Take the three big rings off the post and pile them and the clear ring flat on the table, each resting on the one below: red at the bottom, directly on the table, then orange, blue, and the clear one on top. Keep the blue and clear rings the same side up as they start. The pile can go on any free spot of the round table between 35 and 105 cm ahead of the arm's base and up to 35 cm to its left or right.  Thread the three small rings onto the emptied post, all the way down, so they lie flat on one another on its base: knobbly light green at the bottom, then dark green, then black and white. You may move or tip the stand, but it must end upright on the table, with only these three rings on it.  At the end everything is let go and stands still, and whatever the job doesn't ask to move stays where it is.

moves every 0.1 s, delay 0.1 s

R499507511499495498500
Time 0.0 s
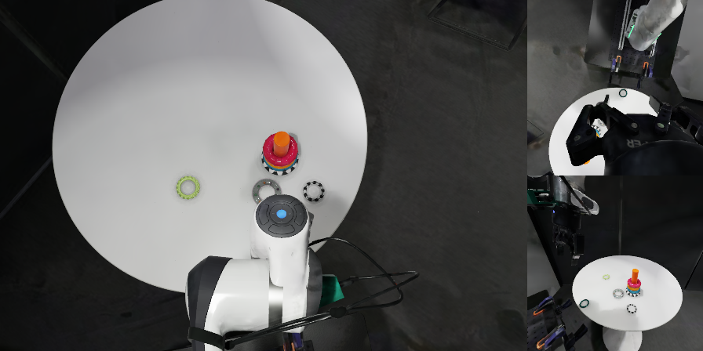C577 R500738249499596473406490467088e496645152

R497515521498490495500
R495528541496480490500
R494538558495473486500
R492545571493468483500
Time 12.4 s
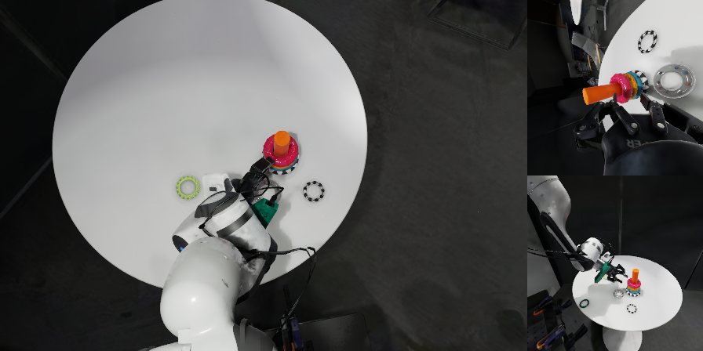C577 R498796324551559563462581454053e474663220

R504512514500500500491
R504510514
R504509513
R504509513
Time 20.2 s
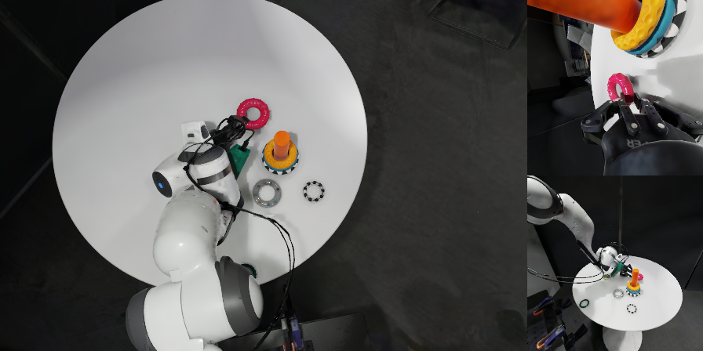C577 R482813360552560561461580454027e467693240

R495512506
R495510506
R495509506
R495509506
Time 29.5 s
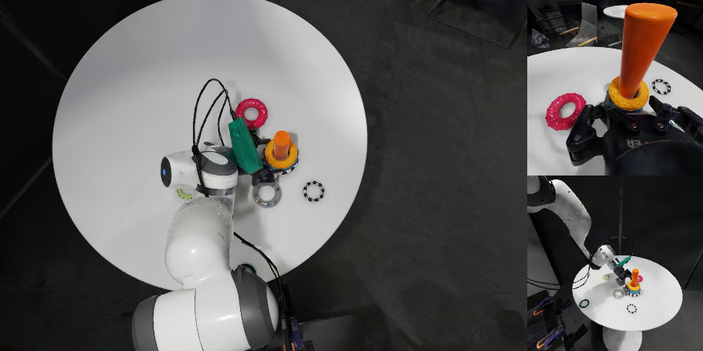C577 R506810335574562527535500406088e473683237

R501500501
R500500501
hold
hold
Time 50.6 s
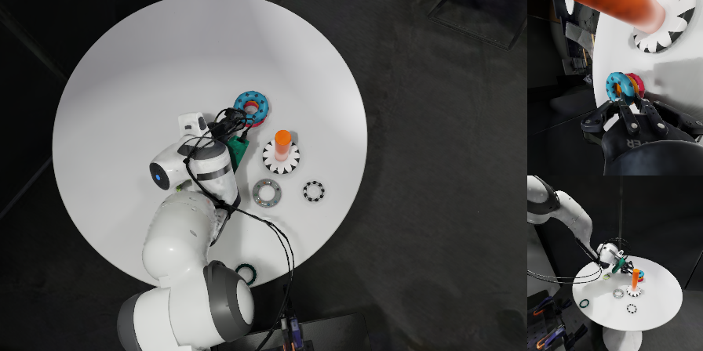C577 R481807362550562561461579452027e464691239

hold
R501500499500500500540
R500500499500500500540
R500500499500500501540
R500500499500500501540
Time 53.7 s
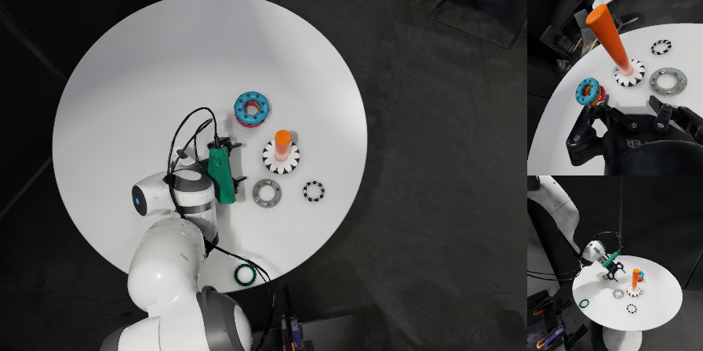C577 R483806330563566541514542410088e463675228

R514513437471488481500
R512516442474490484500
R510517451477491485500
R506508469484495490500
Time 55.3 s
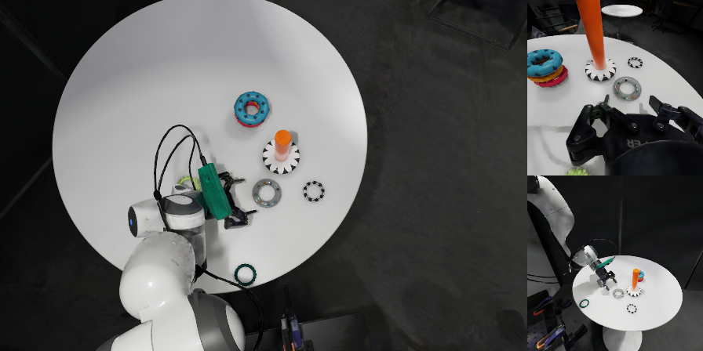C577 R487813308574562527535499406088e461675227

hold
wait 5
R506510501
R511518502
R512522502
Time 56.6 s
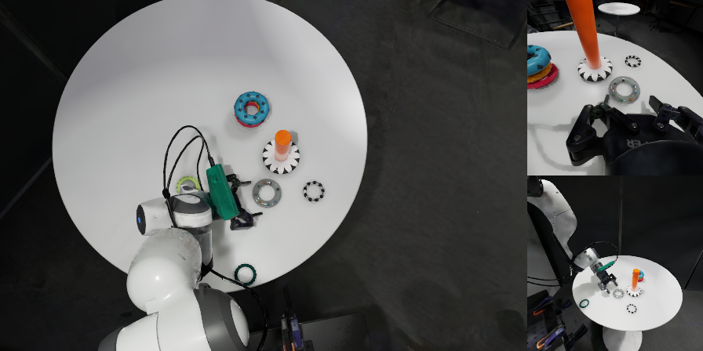C577 R492817307575562524533497406088e463677229

R511516511503497500500
R507513510503498500500
R506511510503498500500
R507510511503498501500
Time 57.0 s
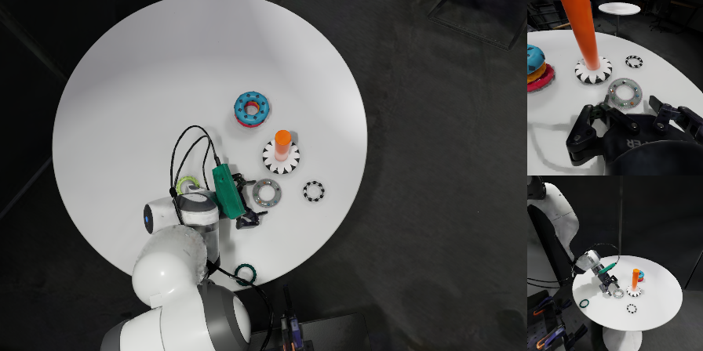C577 R495819308575562524533497406088e463679231

R509509511503498501500
R509509510503498501500
R507509509502498501500
R504509508502497500500
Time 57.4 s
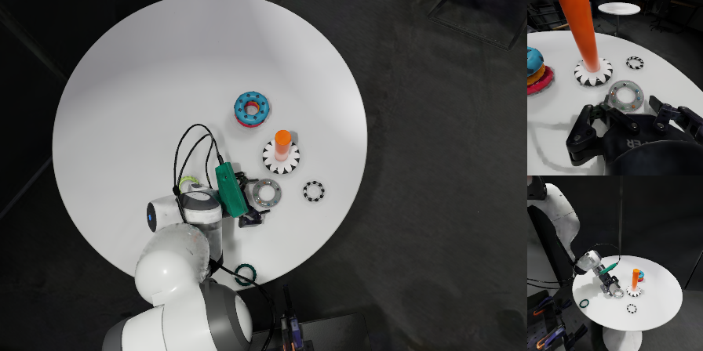C577 R497819309575562524533498406088e464679231

R502509507502497500500
R501508507502497500500
R501508507502497500500
R501507506502498500500
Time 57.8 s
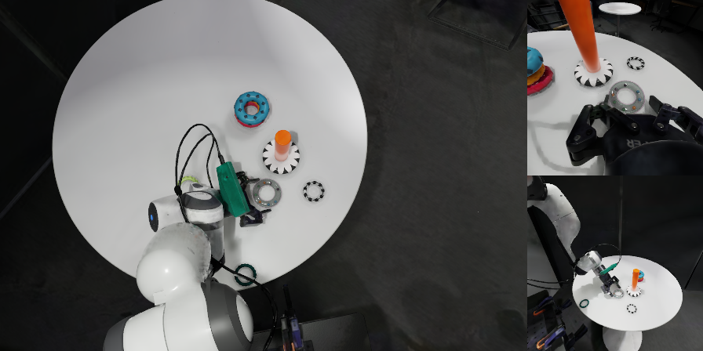C577 R497820310574562526534498406088e464680232

R501505504
R500503502
hold
R499498500
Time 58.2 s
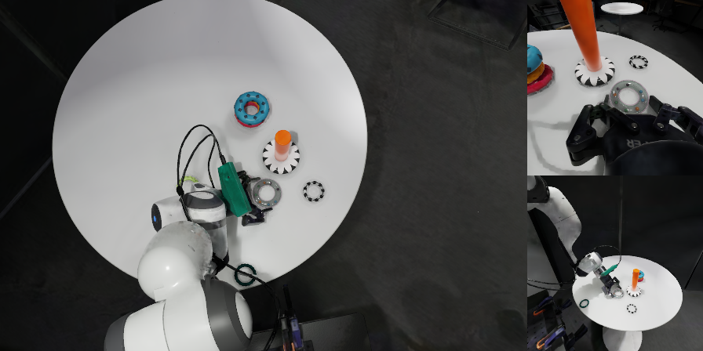C577 R498822311574562527535499406088e463681232

R499498500
R500498500
hold
R501499499
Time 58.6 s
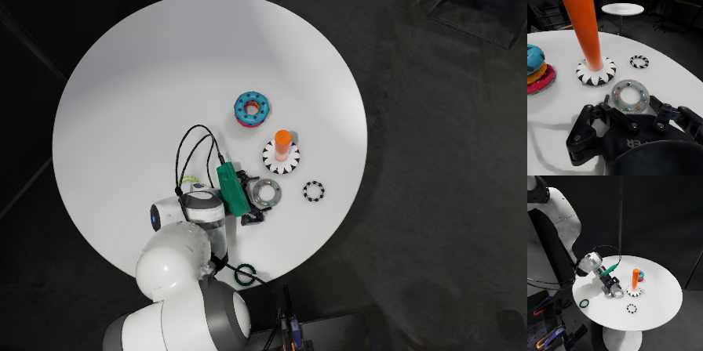C577 R498822311574561528535500406088e463681232

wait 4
R500499499500500500460
R500499499500500500460
R500499499500500500460
R500499498500500500460
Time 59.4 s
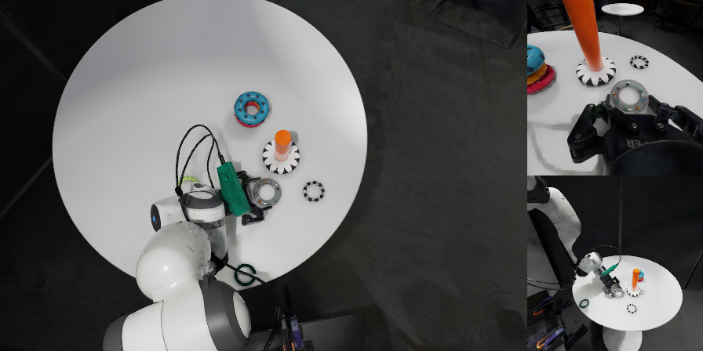C577 R498822311574561528535500406083e463681232

R500499498500500500460
R500499498500500500460
hold
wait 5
R498486500
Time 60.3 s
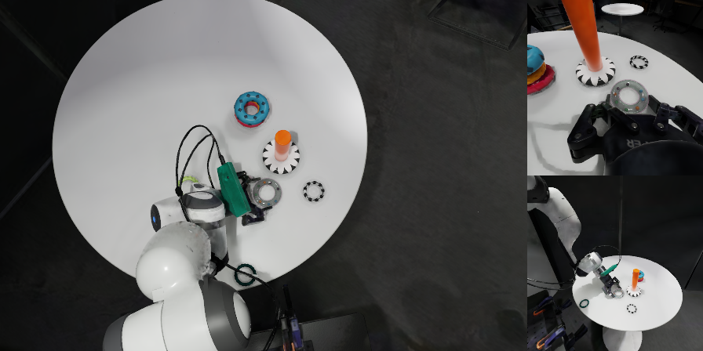C577 R498822311574561528535500406083e463681232

R496474502
R483460511500497500490
R471450517499494500490
R469453525499493499490
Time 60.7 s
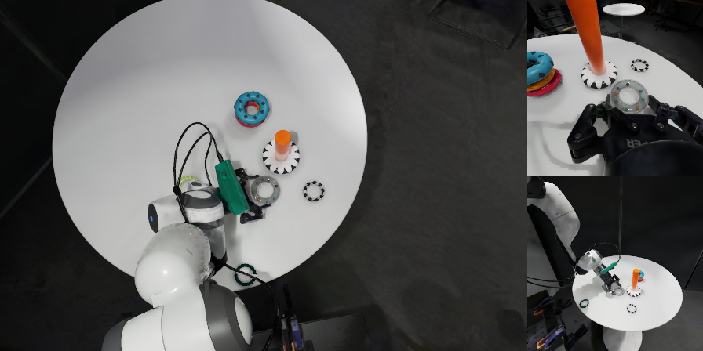C577 R496816313573562530537501407083e464678230

R473460530498494499490
R479469532497495499490
R487478539497495499490
R491484544497494499490
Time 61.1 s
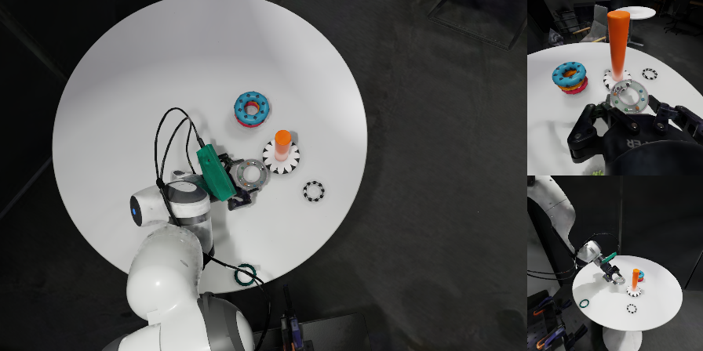C577 R487803322570561537545502411083e464672226

R494488547497493499490
R497493551497493499490
R498497554497492500490
R499501557498492500490
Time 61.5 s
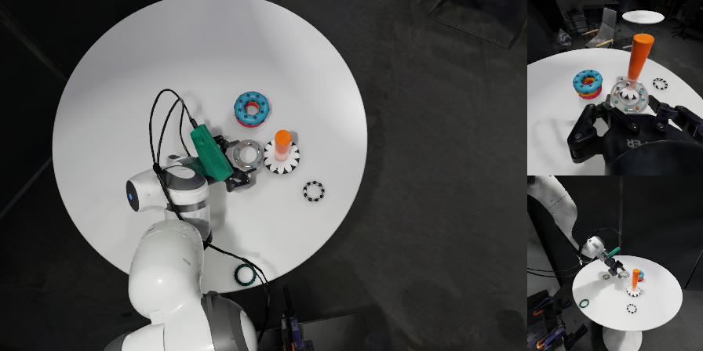C577 R486796333568561541551501414083e466673227

R500504559498492500490
R500505560498491500490
R500506560498490500490
R500509559498491500490
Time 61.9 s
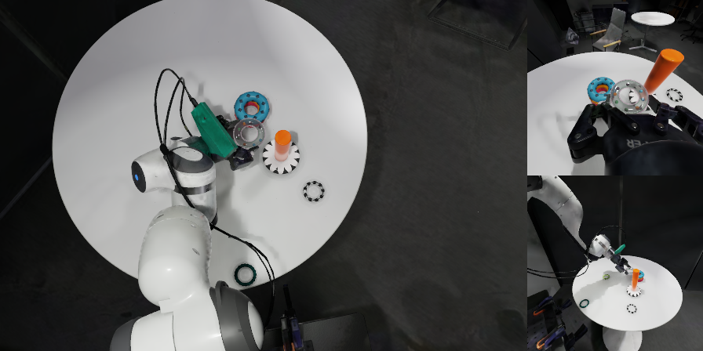C577 R487793349564561547558501419083e468678232

R499512555498492500490
R498514550498493500490
R497515539498495500490
R496519532499497501490
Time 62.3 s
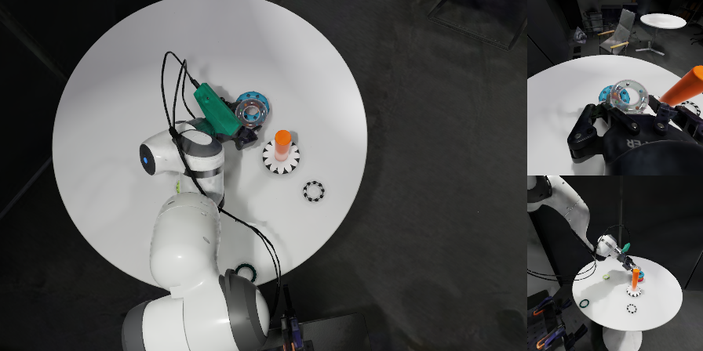C577 R488792360562561550563500422083e470683236

R495522526
R495523523
R496522520
R497521519
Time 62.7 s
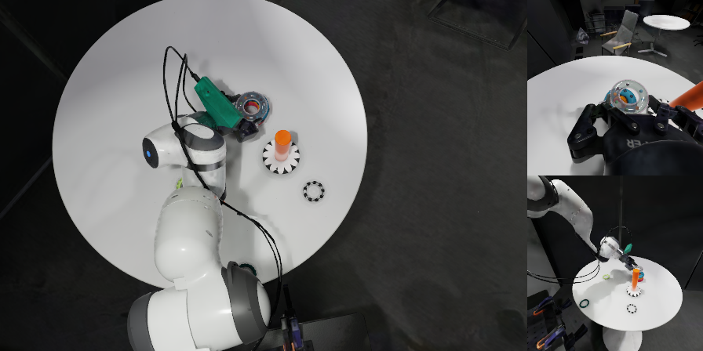C577 R488795365561560552564501423083e470688239

R497521515497499502490
R497521513497499502490
R496521510498499502490
R496520509
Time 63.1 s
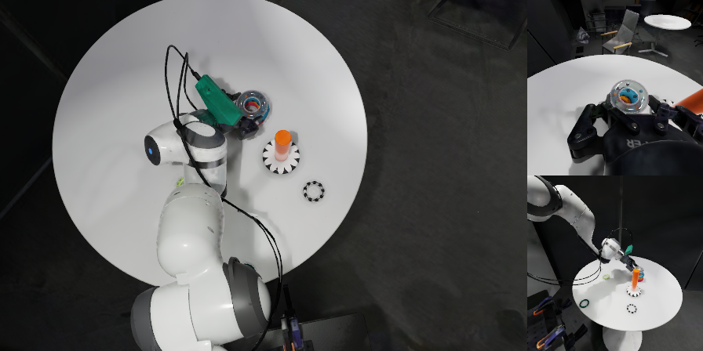C577 R488798367561560552565500424083e470691240

R496517509
R497514509
R497512509
R497511508
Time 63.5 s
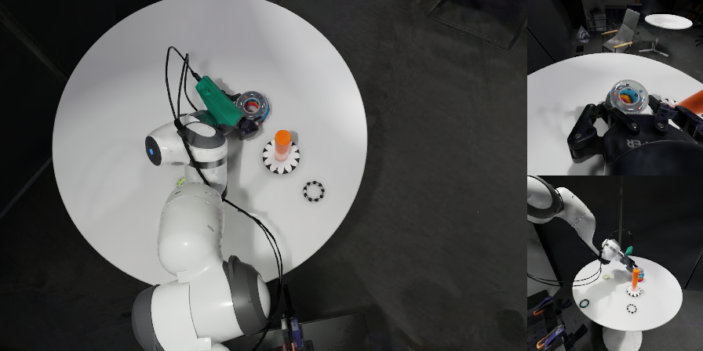C577 R488799367561560552565500424083e470692241

R497511508
R498510507
R498508505
R498504503
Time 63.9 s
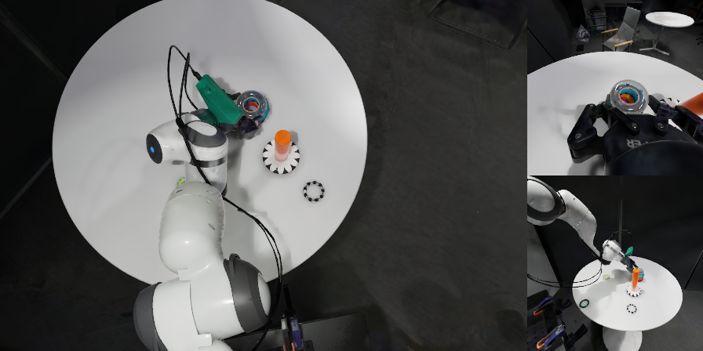C577 R488802369560561552565500424083e470694242

R499501501
hold
R500498499
R500498498
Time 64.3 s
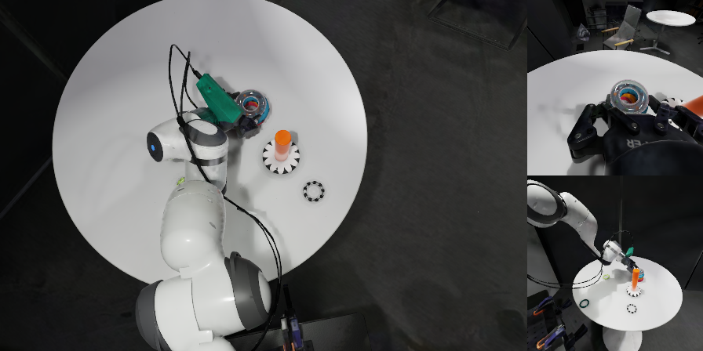C577 R487803370560562552565500424083e470696242

R500499498
R500499498
R501499498
R501499498
R501499498
R501499498
R500499498499500500514
R500499498499500500505
R500499498499501500505
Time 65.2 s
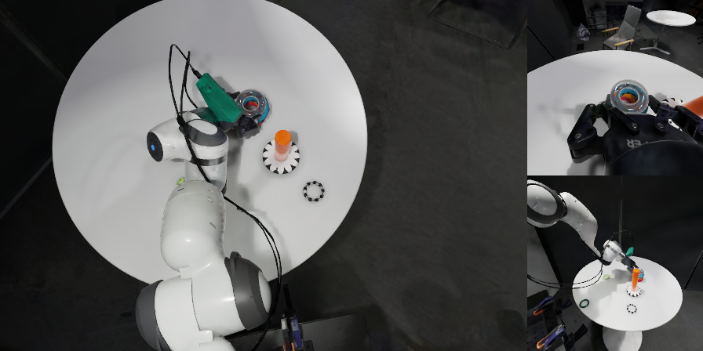C577 R487803370559562551565500424087e470696242

R500498498
R500498498
R501498499
R501499498
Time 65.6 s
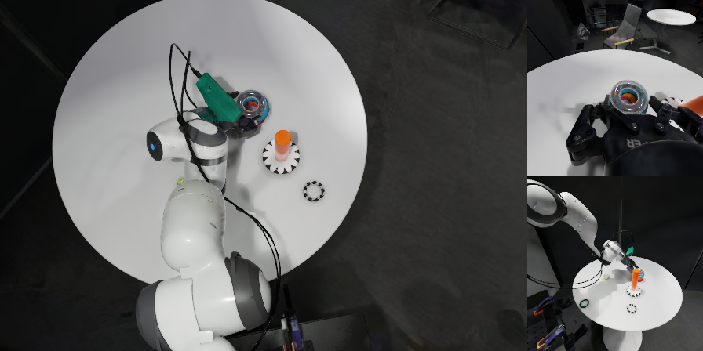C577 R487802370559562551565500424088e471696242

R502499498
R501500498
hold
hold
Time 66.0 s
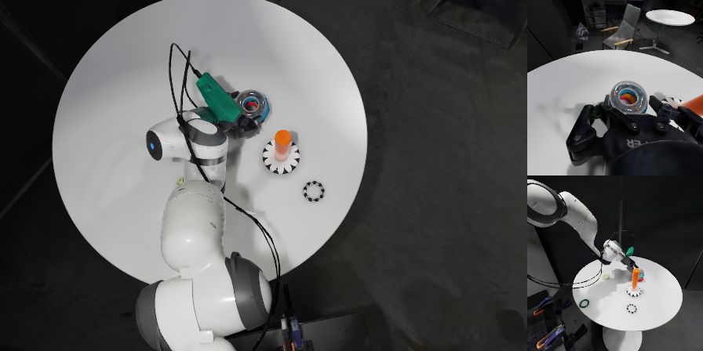C577 R487802369560562551565500424088e471695242

R492493492
R484485484
R467488465501501499500
R454492449501503498500
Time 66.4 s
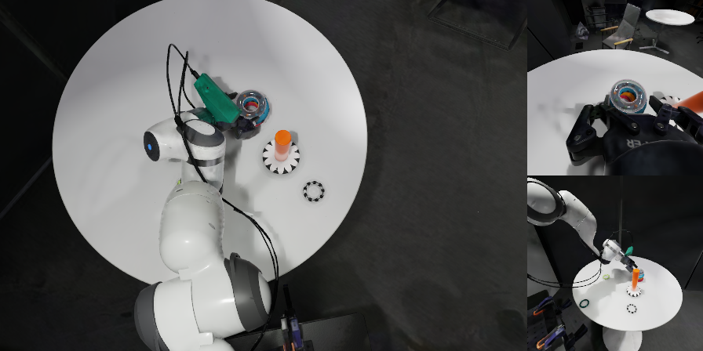C577 R484801367560563550565499424088e468693240

R445501435502505498500
R443508429503507498500
R445511428503507498500
R449512429504508498500
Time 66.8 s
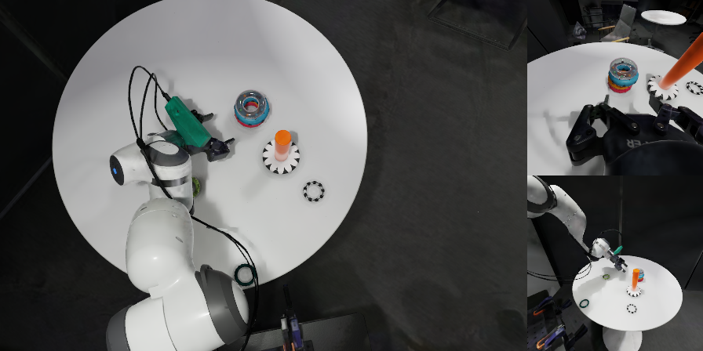C577 R467802351563562548562498421088e461687235

R451512432504508499500
R451511434504508499500
R453510439504508499500
R456509444504507499500
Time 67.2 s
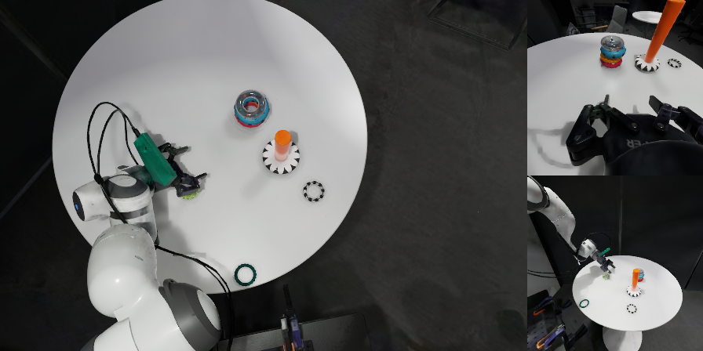C577 R448808326568560543556497417088e450685228

R466507458505506499500
R475505470505505500500
R488502486504504500500
R497501498504503501500
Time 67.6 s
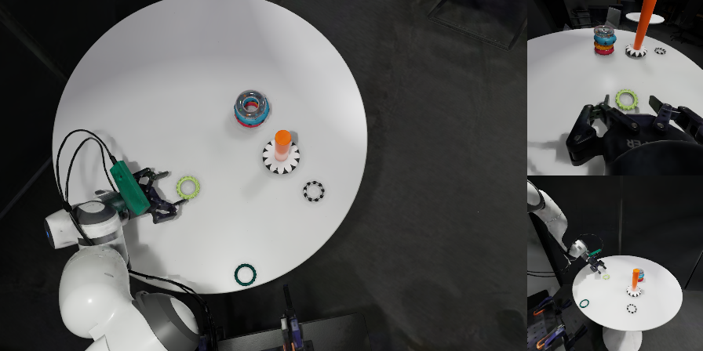C577 R438810314570558541553497415088e445684224

R502501504504502501500
R503501506504502501500
R503501506504502501500
R502500506504502501500
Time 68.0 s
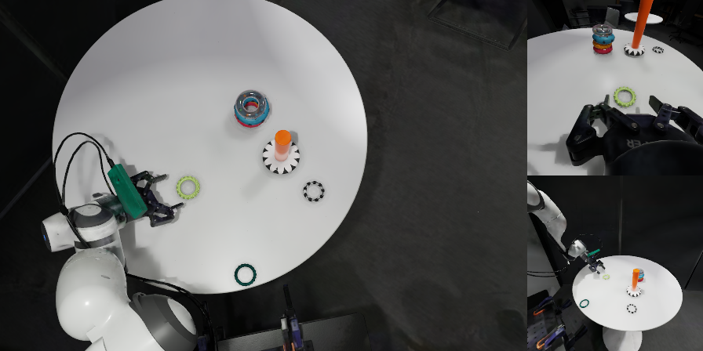C577 R437810312571558541552497415088e444684223

R502500506503501501500
R501501505
R499501505
R498502504
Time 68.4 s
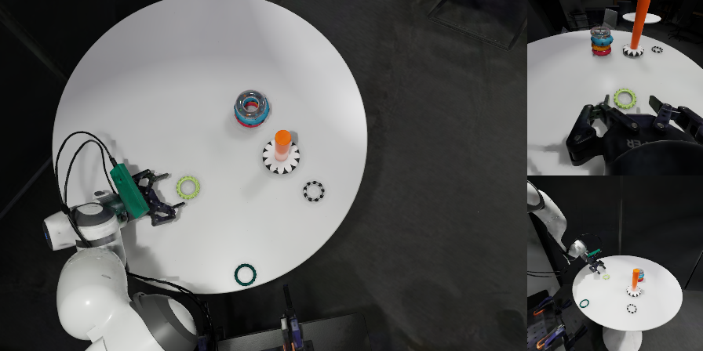C577 R438810313571558540550499413088e444684223

R497502503
R497502503
R497502503
R497501503
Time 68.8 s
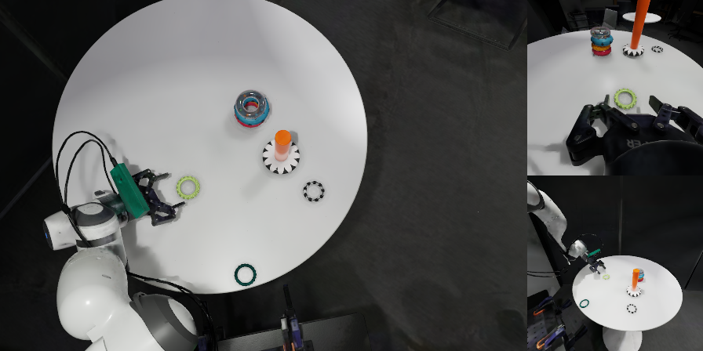C577 R438810313571558541550500413088e444685223

R498501503
R499501503
R500501502
hold
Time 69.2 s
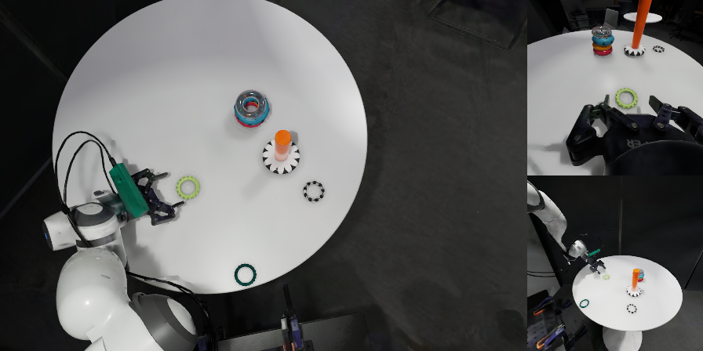C577 R438810314570558541551500414088e444685223

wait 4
R507507502
R513513505
R515515505
R515517505
